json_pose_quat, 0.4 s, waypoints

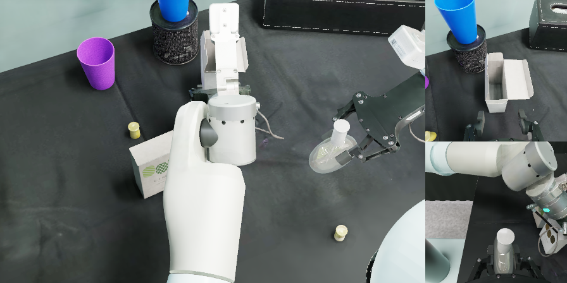R 378 -116 213, -4 87 -49, 100 4 0, 28. L 598 -32 95, 71 -22 -67, -29 -96 1, 53. Camera 6 207 961, 50 -19 -85, -36 -93 0
{"right": {"position": [0.378, -0.116, 0.213], "rotation": [0.367, -0.598, -0.621, -0.350], "gripper": 0.028}, "left": {"position": [0.598, -0.032, 0.095], "rotation": [0.064, 0.904, -0.129, 0.402], "gripper": 0.053}}

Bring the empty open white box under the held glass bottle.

{"right": {"position": [0.377, -0.116, 0.213], "gripper": 0.000}, "left": {"position": [0.604, -0.029, 0.092], "rotation": [0.057, 0.904, -0.128, 0.404], "gripper": 0.048}}
